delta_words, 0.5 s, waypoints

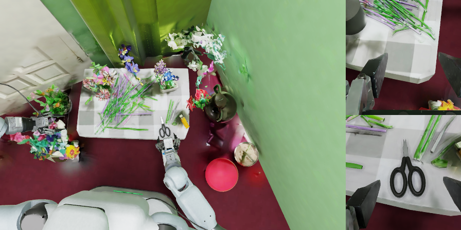R -33 1376 100, -15 72 67, 98 0 22, 77. L -528 1284 156, 70 70 14, 17 4 -99, 61. Camera 1441, 0 99 15, 100 0 0

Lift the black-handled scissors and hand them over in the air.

R left 8 down 6 near 6 tipnear 1 ccw 1 close 1 L right 44 down 58 away 18 tipnear 2 cw 16 tipleft 3 close 1
